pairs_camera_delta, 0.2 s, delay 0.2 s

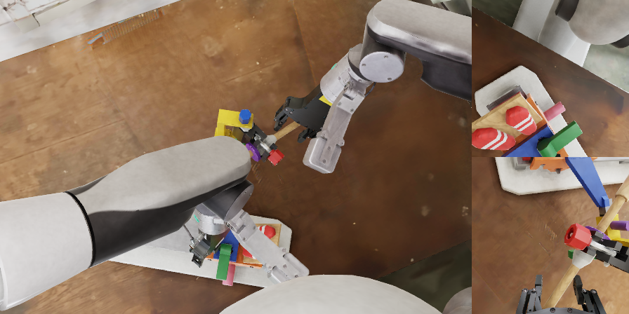R 101 -50 885, -40 40 82, -88 -41 -23, 42. L -37 152 846, -4 47 88, -63 67 -39, 0. Camera 979, 0 -28 -96

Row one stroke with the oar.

R: position x=+4 y=-8 z=-16 rotation rx=+0.0 ry=-0.1 rz=+0.1 grip=+10 | L: position x=-5 y=-10 z=-17 rotation rx=+0.0 ry=+0.3 rz=+0.0
